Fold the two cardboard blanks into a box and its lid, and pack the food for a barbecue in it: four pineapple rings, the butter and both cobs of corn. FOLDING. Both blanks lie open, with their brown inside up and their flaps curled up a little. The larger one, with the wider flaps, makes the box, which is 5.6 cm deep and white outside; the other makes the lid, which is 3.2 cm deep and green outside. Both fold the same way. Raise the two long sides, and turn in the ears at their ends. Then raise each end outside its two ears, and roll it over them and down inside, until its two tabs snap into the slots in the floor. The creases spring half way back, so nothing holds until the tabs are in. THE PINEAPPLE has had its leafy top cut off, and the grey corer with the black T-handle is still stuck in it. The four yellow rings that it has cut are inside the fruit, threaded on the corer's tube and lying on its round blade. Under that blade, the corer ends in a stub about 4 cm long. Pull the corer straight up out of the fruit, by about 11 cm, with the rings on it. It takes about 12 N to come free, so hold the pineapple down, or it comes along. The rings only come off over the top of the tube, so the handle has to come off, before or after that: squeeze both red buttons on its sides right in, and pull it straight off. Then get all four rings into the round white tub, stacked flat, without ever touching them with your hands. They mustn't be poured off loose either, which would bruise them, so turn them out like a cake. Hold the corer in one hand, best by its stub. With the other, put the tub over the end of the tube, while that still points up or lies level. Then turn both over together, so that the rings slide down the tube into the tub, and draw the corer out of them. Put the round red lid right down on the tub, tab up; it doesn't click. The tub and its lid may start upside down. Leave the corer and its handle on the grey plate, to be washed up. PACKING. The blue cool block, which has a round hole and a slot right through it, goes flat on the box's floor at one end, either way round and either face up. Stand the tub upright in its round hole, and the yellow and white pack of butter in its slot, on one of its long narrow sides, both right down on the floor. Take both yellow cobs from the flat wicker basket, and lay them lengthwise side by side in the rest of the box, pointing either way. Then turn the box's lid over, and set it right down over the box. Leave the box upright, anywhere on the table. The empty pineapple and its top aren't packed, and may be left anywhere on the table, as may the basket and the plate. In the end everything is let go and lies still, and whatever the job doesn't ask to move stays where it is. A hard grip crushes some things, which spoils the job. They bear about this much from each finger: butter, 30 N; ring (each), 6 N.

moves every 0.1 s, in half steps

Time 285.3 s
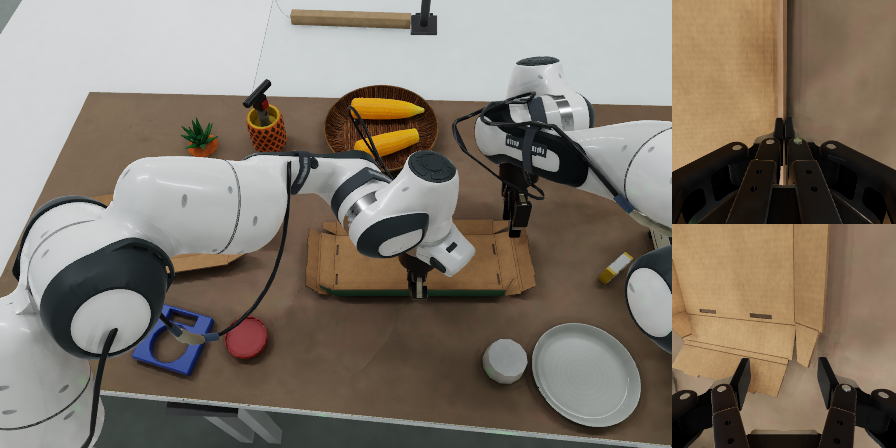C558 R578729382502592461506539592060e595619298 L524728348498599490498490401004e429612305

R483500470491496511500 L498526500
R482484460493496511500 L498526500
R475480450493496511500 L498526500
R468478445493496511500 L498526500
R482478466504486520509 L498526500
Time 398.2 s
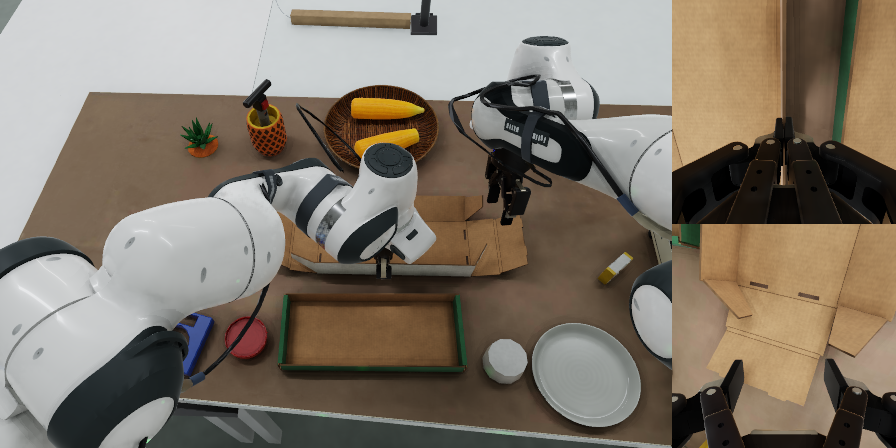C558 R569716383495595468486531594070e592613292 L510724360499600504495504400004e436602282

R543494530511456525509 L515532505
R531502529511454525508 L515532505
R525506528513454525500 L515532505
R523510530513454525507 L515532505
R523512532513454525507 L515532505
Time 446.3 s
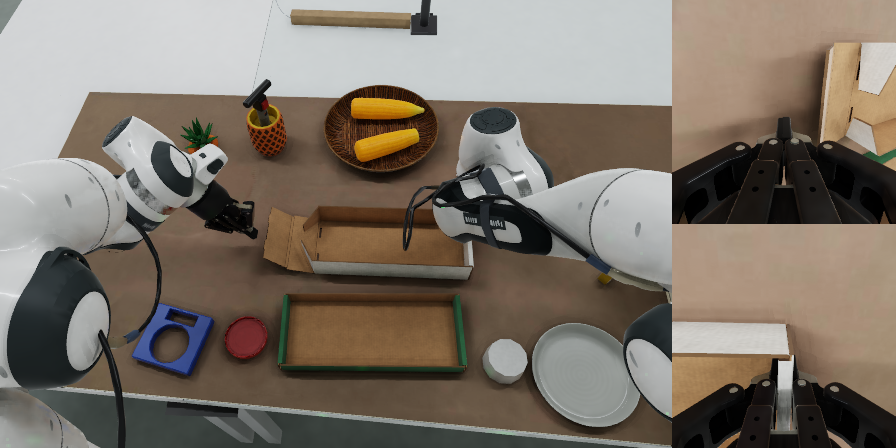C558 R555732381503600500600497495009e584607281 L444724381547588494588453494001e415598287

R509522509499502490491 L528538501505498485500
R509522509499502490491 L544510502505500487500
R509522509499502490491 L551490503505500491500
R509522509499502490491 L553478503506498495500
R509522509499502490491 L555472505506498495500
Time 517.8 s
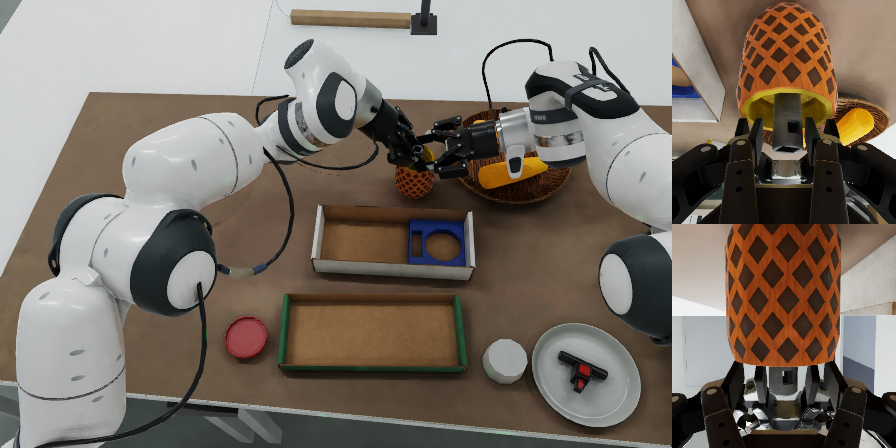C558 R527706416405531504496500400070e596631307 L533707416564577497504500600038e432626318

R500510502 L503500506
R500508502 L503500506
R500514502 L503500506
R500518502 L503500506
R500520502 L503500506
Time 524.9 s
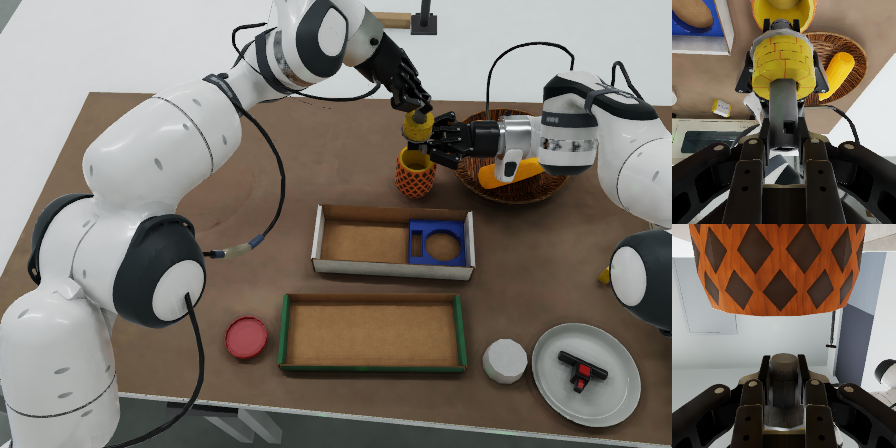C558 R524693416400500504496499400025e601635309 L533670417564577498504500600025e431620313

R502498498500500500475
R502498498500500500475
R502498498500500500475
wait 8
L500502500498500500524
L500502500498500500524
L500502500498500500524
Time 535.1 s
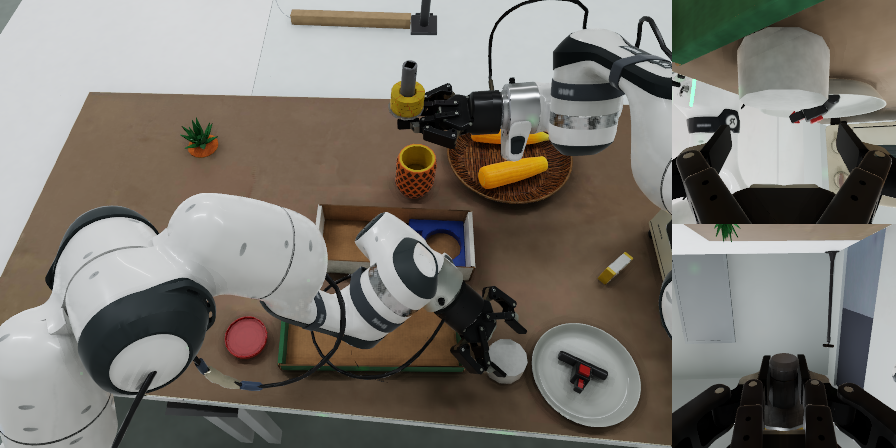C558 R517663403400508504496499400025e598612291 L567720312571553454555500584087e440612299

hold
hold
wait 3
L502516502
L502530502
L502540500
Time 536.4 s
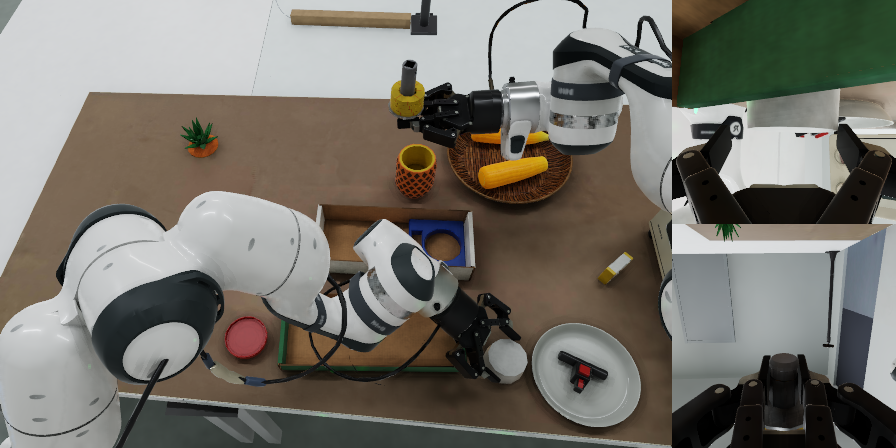C558 R517663403400508504496499400025e598612291 L565726311570552452555503583087e441614302

L513530507506498499500
L513530509506498499500
L515526509506498497500
L515520511506498497500
L513516513506498497500
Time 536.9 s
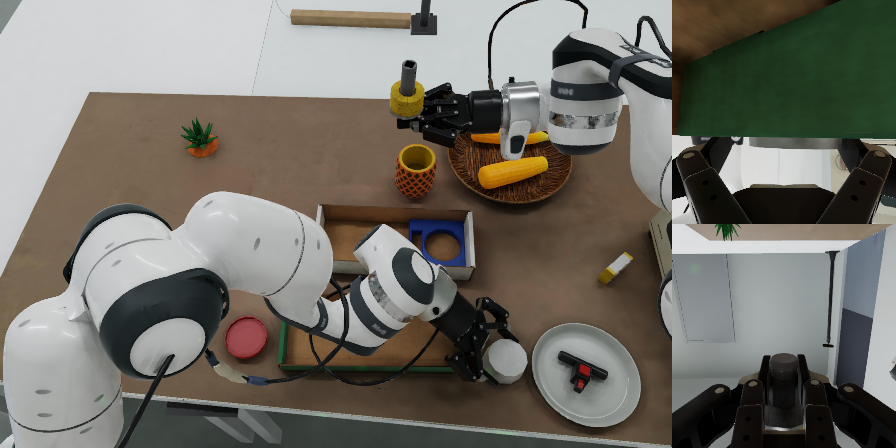C558 R517663403400508504496499400025e598612291 L565729310570552452555503583087e442616303

L513512513506498497500
L513512511
L513510511
L513510511
L513510507
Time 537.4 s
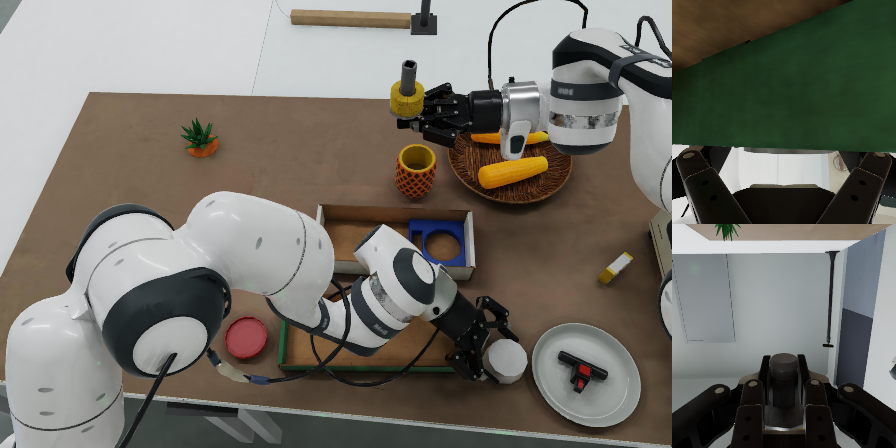C558 R517663403400508504496499400025e598612291 L566730312571553453555501584087e442616303

L511506505
L506504501
hold
hold
hold
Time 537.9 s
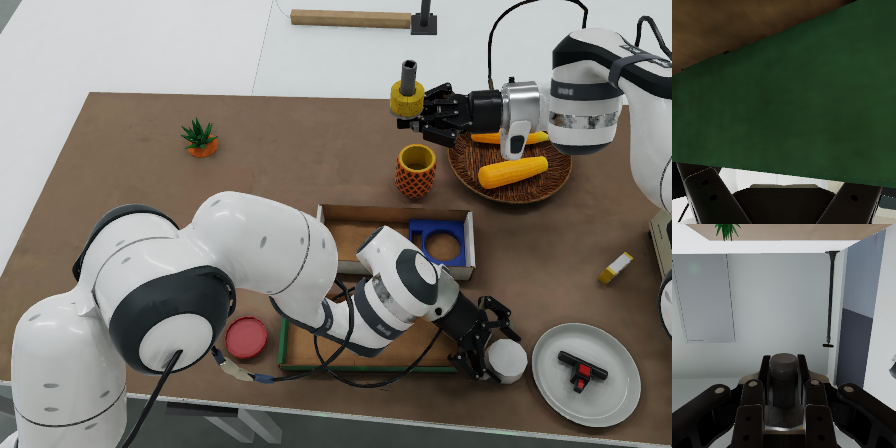C558 R517663403400508504496499400025e598612291 L567731312571553454554500584087e443618304

L500496498
L498496498
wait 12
L498500498500500502460
L498500498500500502460
L498500498500500502460
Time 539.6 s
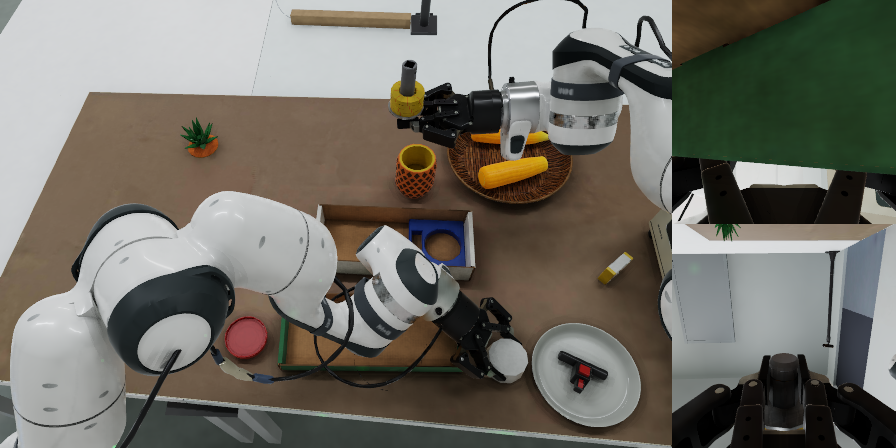C558 R517663403400508504496499400025e598612291 L567730312571553454554500584070e443617304

L498500498500500502460
L500500500500500500460
L500500500500500500460
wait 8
L500454502
L500408502
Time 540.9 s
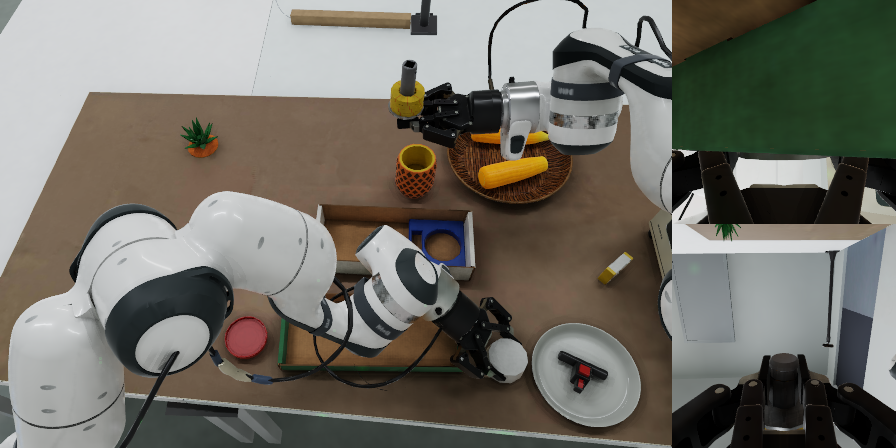C558 R517663403400508504496499400025e598612291 L567728312572553454554500584070e442616303

L494374523500496500490
L482358540500494502490
L466366564498492504490
L456380577498490504490
L450392585498490504490
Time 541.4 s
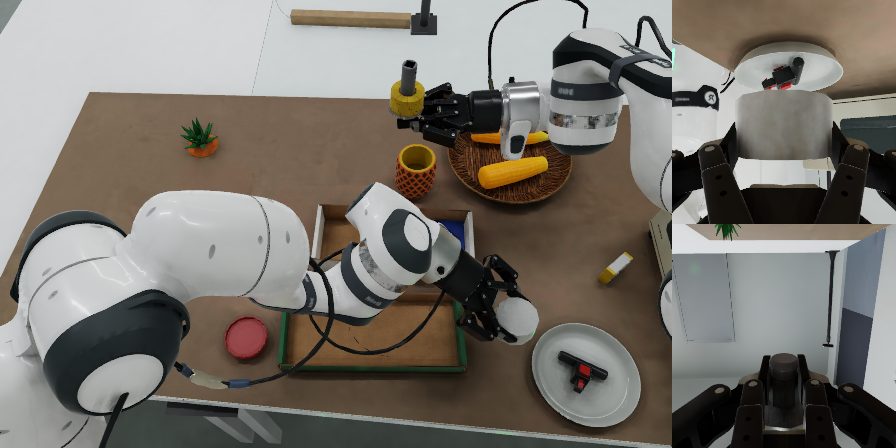C558 R517663403400508504496499400025e598612291 L566703324576552461546499589070e435606293

L451398589498490504490
L451398587498488504490
L453394589498488504490
L453392587498488504490
L450390585498488504490
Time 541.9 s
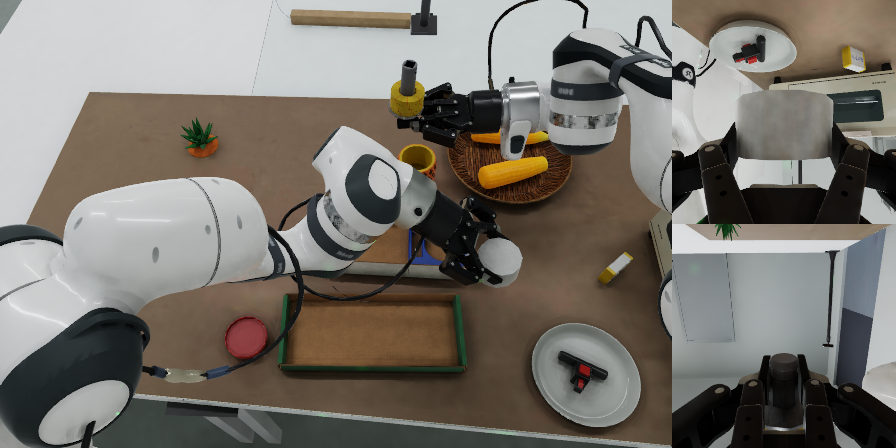C558 R517663403400508504496499400025e598612291 L559685340579553469537499593070e429601286

L446390584498488504490
L442392584498488504490
L438392581498488502490
L436394581498488502490
L431396577496488502490
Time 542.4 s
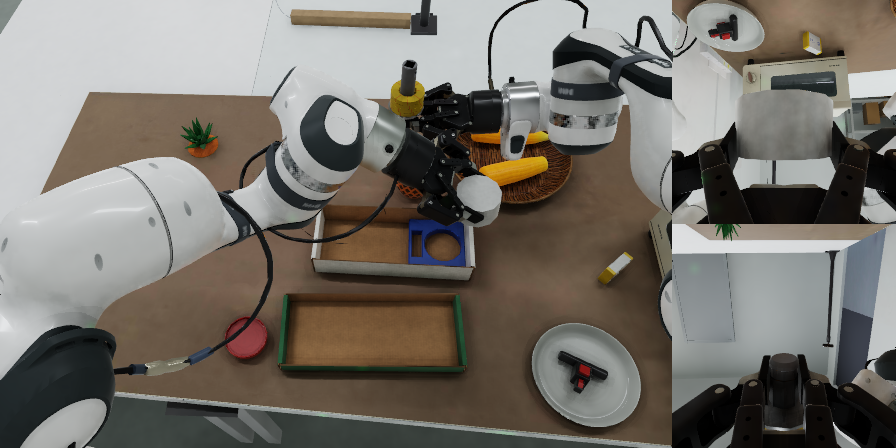C558 R517663403400508504496499400025e598612291 L549663357582553479525499597070e424597279

L429396576496488504490
L425396574496488504490
L423398574498488504490
L419398571498488504490
L416400569496488502490
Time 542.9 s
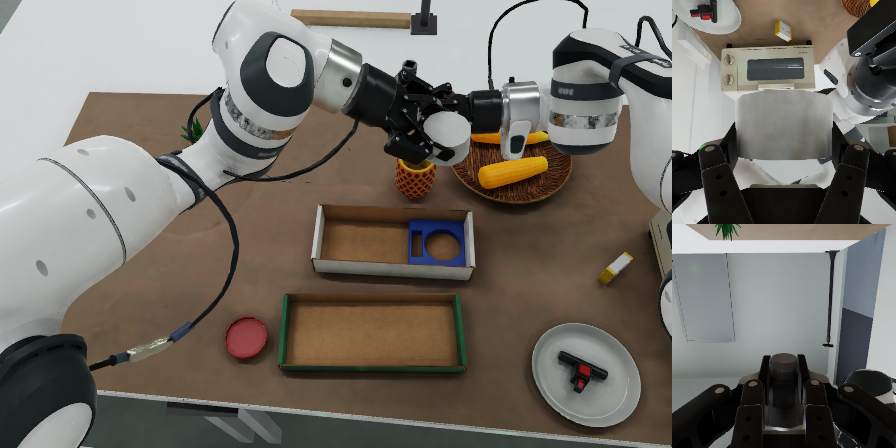C558 R517663403400508504496499400025e598612291 L536641371584552489514499599070e420595275

L415402569496488502490
L413406571496486504490
L434432581496490504490
L457454589496494504490
L478482577
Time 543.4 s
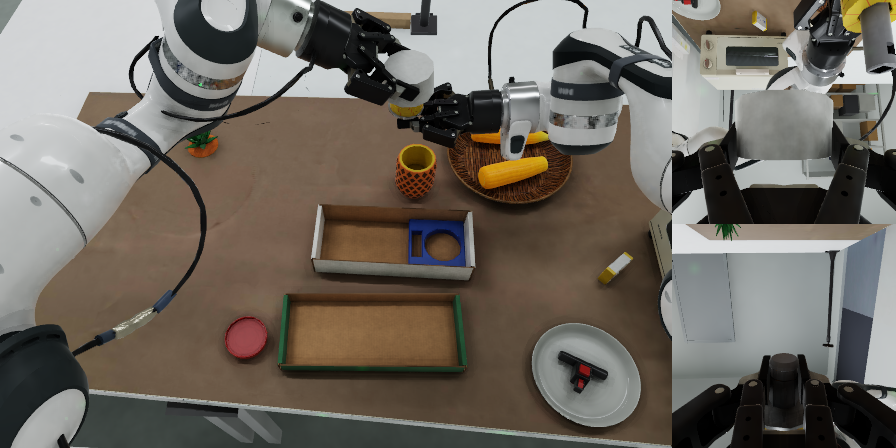C558 R517663403400508504496499400025e598612291 L522621384586552499503498600070e418595275

L498504581496502504490
L508518582496504502490
L512522581496506502490
L513520565496506502490
L514520557496506504490
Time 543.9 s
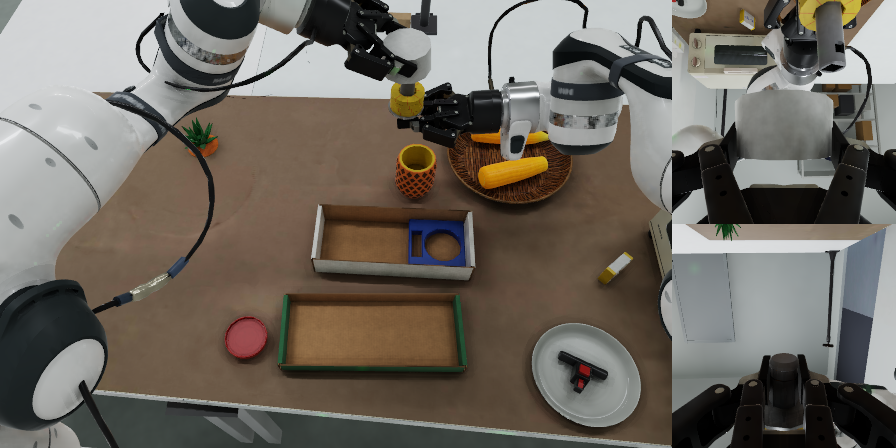C558 R517663403400508504496499400025e598612291 L522621394586551499502499600070e418598285

L513518551496504504490
L511518547496504504490
L508518543496504504490
L506520542498504504490
L506520540498504504490
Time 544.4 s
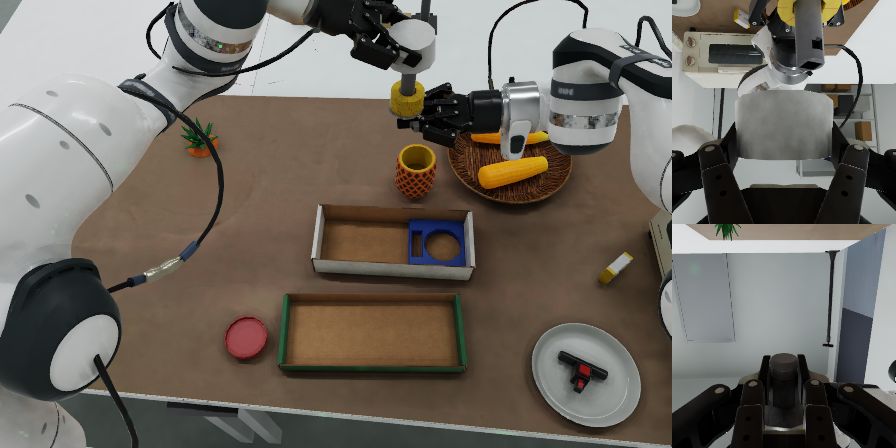C558 R517663403400508504496499400025e598612291 L524622399586551498502499600070e419601291

L504522540498504504490
L504522540498504504490
L503522534496504504490
L501522528496504504490
L500522524496504504490
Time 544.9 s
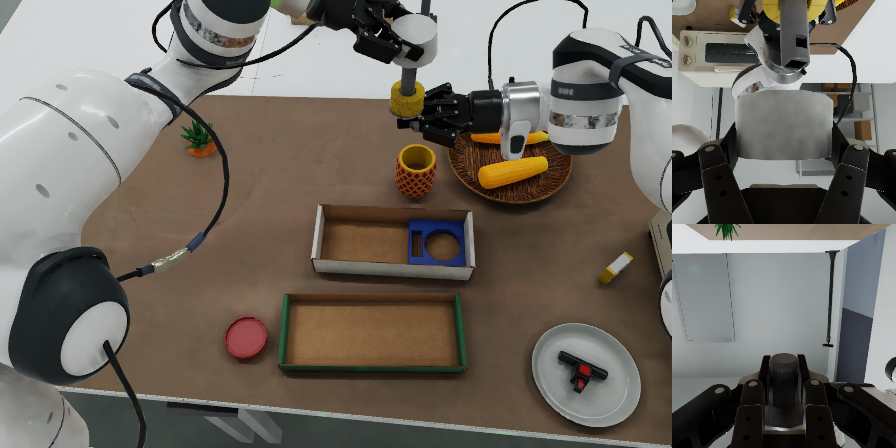C558 R517663403400508504496499400025e598612291 L525622402586551498502500600070e420602294

L498520520498504504490
L498520518499504506490
L496522517499504506490
L498518516
L499512512
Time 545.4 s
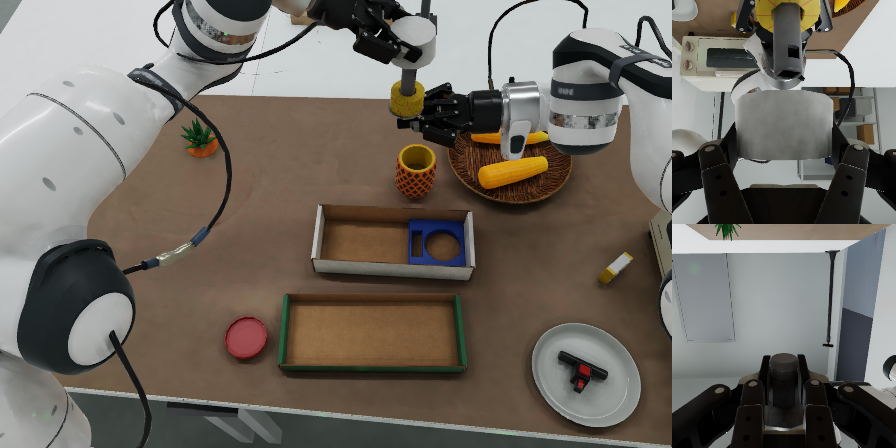C558 R517663403400508504496499400025e598612291 L525624404585553497504500600070e420604297

L501506508
hold
L498496498
L498496496
L496498496
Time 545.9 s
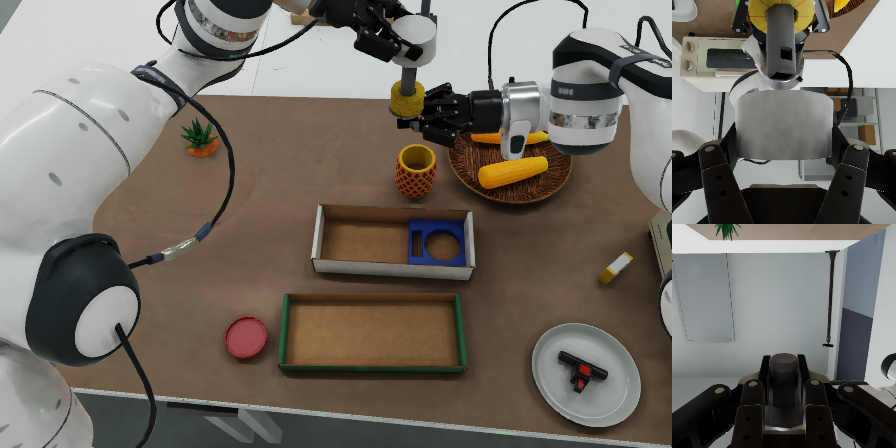C558 R517663403400508504496499400025e598612291 L525624405585553496504500600070e420605299

L496500496
L496502496
L498502496
L498500496
L497500494
L498502496
L498502496
L498504496
L500504496
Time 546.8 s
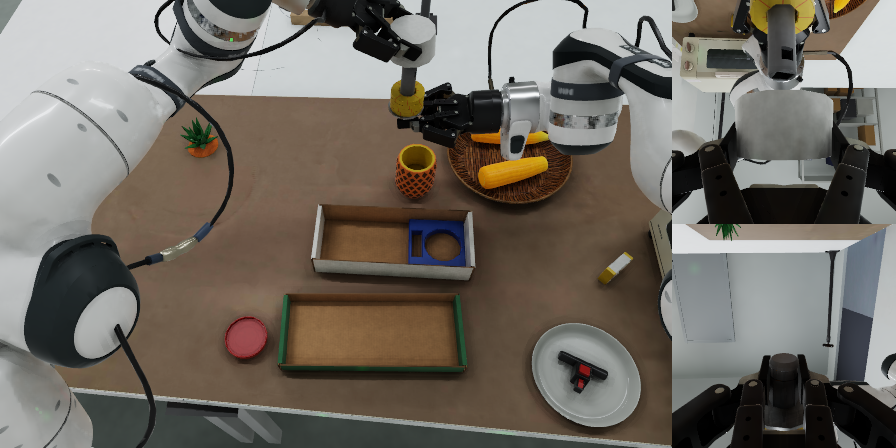C558 R517663403400508504496499400025e598612291 L525624405585553496504500600070e420605298

hold
hold
hold
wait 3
L500506504
L500514504
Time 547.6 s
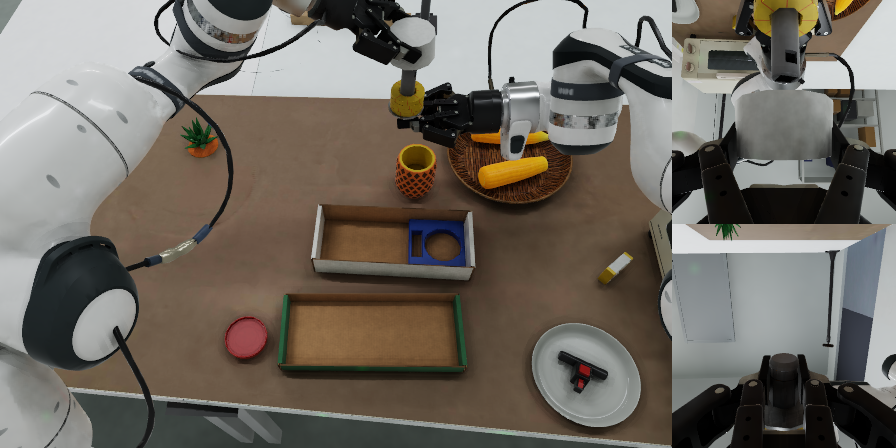C558 R517663403400508504496499400025e598612291 L525625404584554496504501600070e420604298

L500520504
L500524504
L503530506
L502536504
L502540504
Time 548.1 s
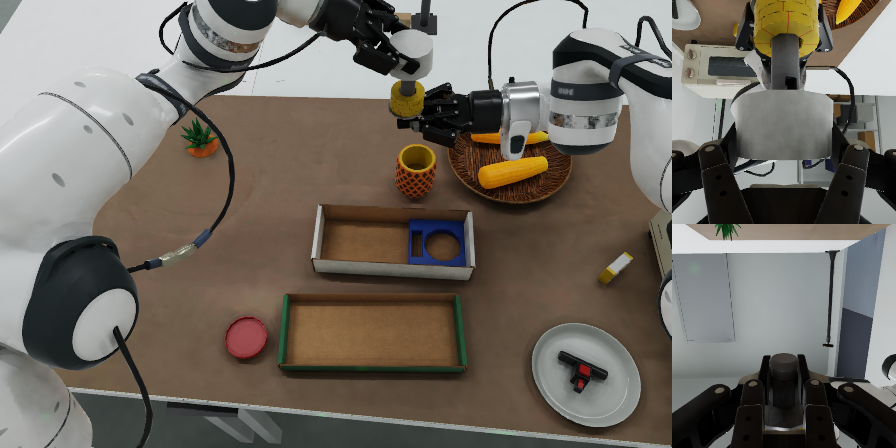C558 R517663403400508504496499400025e598612291 L525630404584555496504502600070e420604298

L502540502
L504538502503500494490
L504536502503500494490
R501498506516500500490 L504524496518500494490
R501496514530500499490 L503512490533500493490
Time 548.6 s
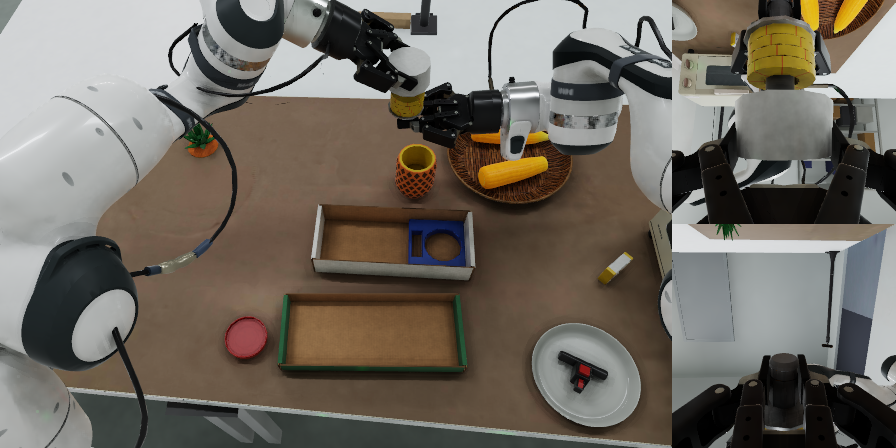C558 R517663403400508504496502400025e598612291 L524639405584555498504498600070e420604296

R502496520544500500490 L502502480546500493490
R501494526550500499490 L501500472550500495490
R499492530552500499490 L501504468552500497490
R497490534552500499490 L499508468552500497490
R496490541554502497490 L497512470552500497490
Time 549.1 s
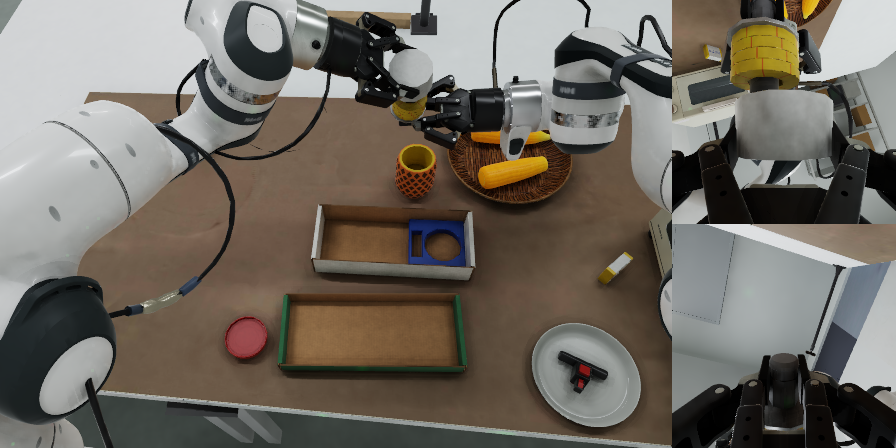C558 R518663405400507505497530405025e598612291 L525638402585550513504469595070e420598285

R496490543554502497490 L495516472554500497490
R496488543554502499490 L495518474554500499490
R494486541554502499490 L498520476552500499490
R494482541556502498490 L498522476552500501490
R494480541556502498490 L498522478552500501490
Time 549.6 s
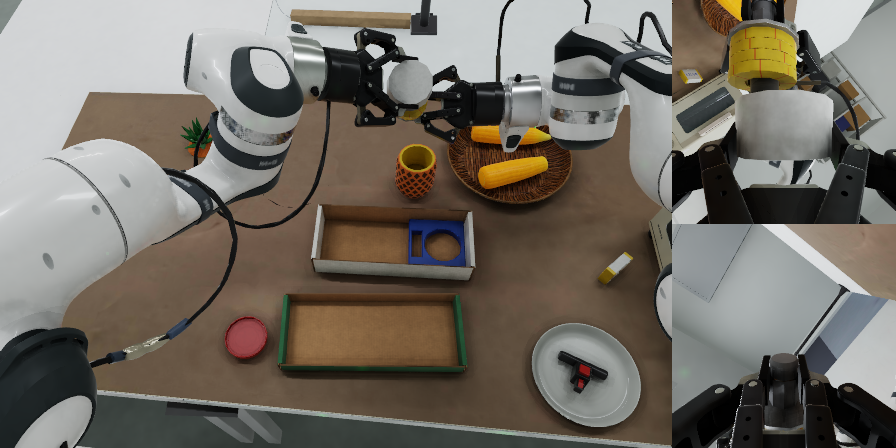C558 R518662409401507508497559420025e598613292 L525640398587541528503440580070e420595275

R494476539554502499490 L498524482552500501490
R492474537554502499490 L498524484552498501490
R491474535554502499490 L499526486552498501490
R491472533554500499490 L501528486552498501490
R491470531554500499490 L501528488552500501490
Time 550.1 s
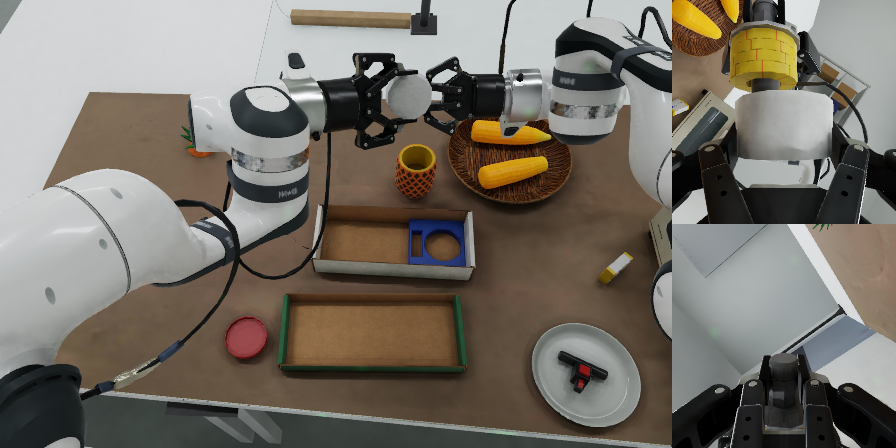C558 R519659412401505510499582443025e598614293 L524642394587528540501417556070e420594269

R491468529554500501490 L501528492552498501490
R491468527554500501490 L501530494552498501490
R490468525554500501490 L502528496552498501490
R488466521554500501490 L504528498552500501490
R488464519554500501490 L504526500552500499490
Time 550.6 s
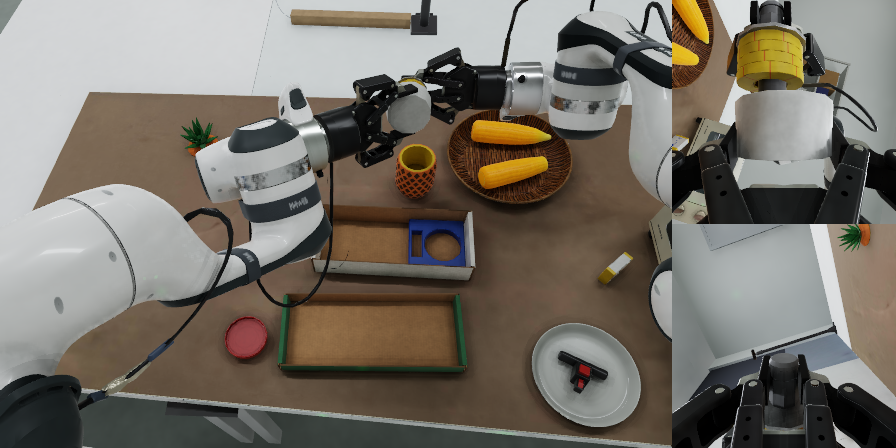C558 R519655415401503511499596473025e598615294 L524647392587514548501404526070e420594267

R490464517554500499490 L502522504552500499490
R489466515554500499490 L503518506554500497490
R491468515554500499490 L505516510554500495490
R493470513554502499490 L505514512554500495490
R495470511554502499490 L507514513552500493490
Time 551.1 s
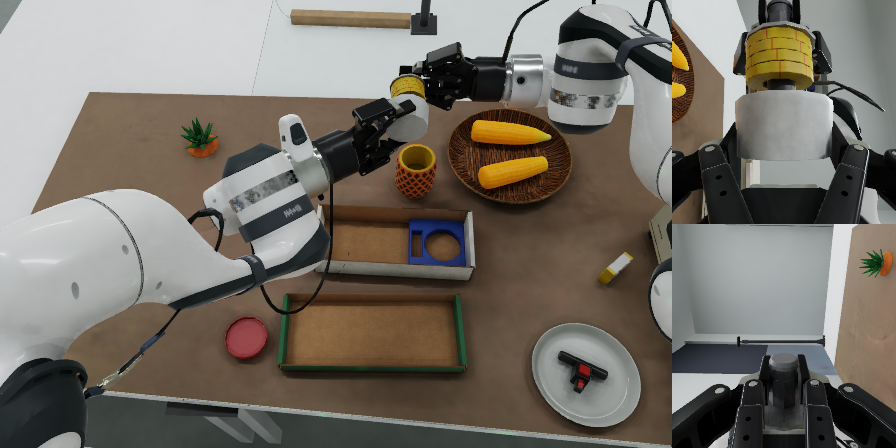C558 R518651415401500511500600501025e598615294 L523651391587500549502400497070e420594269

R497470510554502499490 L508514515552500493490
R499470508556502498490 L510512515552498493490
R499468506556502498490 L510512517552498493490
R498468502556502498490 L510512519552498493490
R500468500554502499490 L508512521551498491490
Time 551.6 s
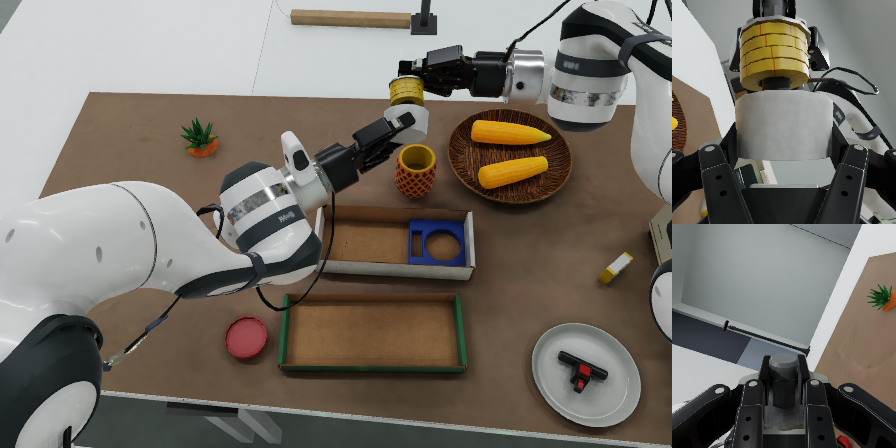C558 R517647415401497511502593537025e598614293 L523655391588482544500407462070e420596279

R500468498554502499490 L508512523551498491490
R502468496554502499490 L509512525551498491490
R501470492556502498490 L511512525554500493490
R501472490556502498490 L513510527554500495490
R503474486554502499490 L513508531554500495490
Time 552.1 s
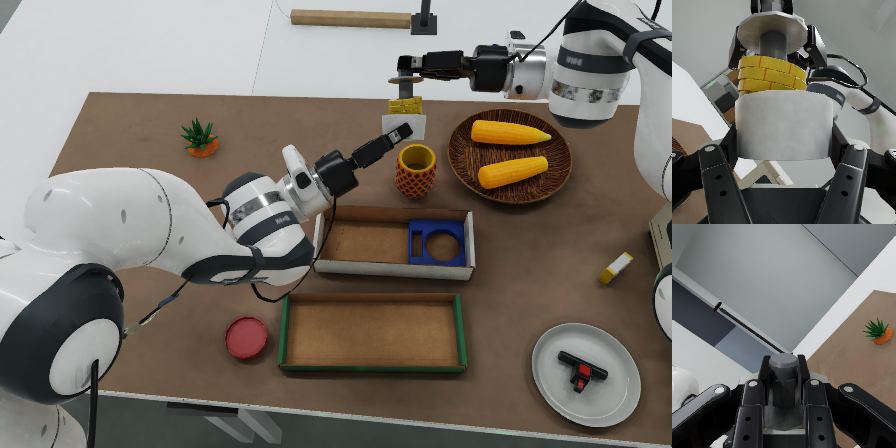C558 R517643414401496510503578562025e598613293 L523658392587468538499422437070e420600290

R502476482554500499490 L513508533554500493490
R504480479554500499490 L515506533554502493490
R504482478554500499490 L516506535554502493490
R504484476554502499490 L516504535554502493490
R503486474554502499490 L516502535553502491490
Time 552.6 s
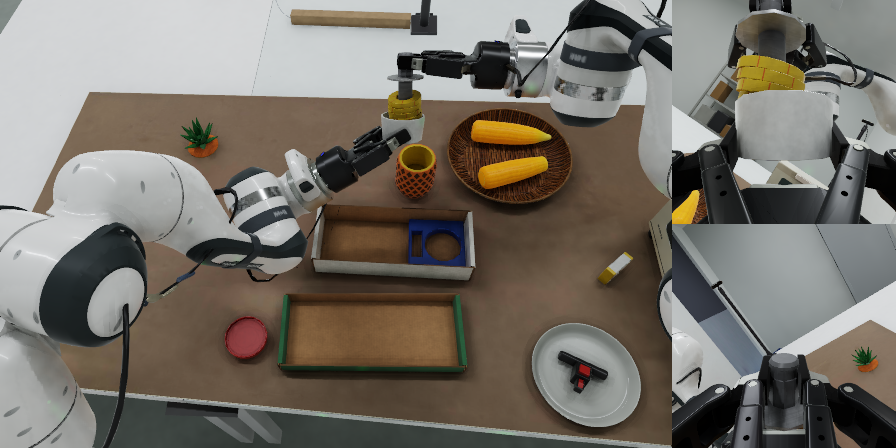C558 R516639412401494508504552585025e598612291 L523661396587457524498449414070e420609304

R505488471556502498490 L516500535553502491490
R505492471556502498490 L518500534555502490490
R505494471554500499490 L517500532553502491490
R505496473550500499490 L517498530551504491490
R504496478540502498490 L517498526541504492490
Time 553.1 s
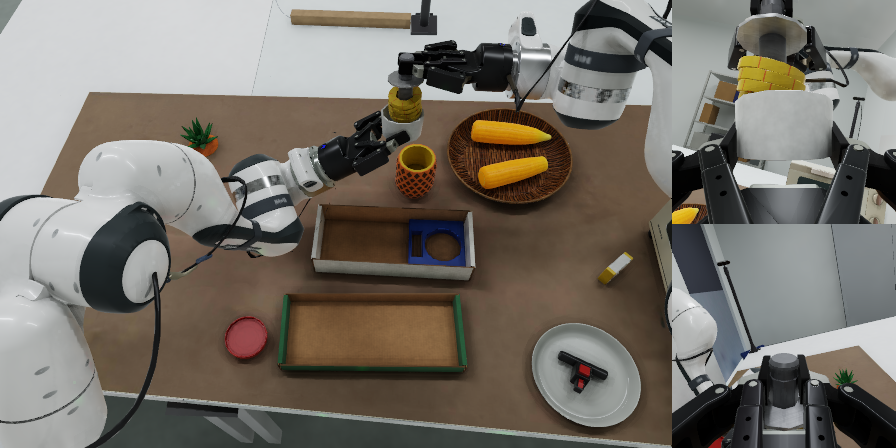C558 R517638408400493506504523597025e599610289 L523663400586450509497477403070e420617314

R504496478540502498490 L517496526539504492490
R502494476542502498490 L515498525543502492490
R502494478536502498490 L514496521537502492490
R502498484524502500490 L512498517525504493490
R503498488514500501490 L511498511516504494490
